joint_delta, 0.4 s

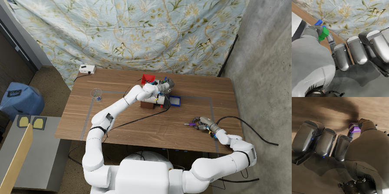R joints 21 -70 -141 -65 21 45 -26, 495 -358 16, 1 59 -81, -100 6 4, 15, tips -32 -159 231, -31 -184 232, -9 -152 134, 12 -153 130, 32 -157 124. L joints -5 17 59 -84 122 -44 4, 722 -100 262, 95 12 -29, 10 -99 -8, 11, tips -49 158 224, -50 180 226, -23 155 127, -2 156 126, 18 164 119. Camera -106 5 1329, 54 2 -84, 6 -100 1

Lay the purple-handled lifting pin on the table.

R498500500499500500499485t500500500i500500500m500500500 L500498501501500500501489t500500500m500500500
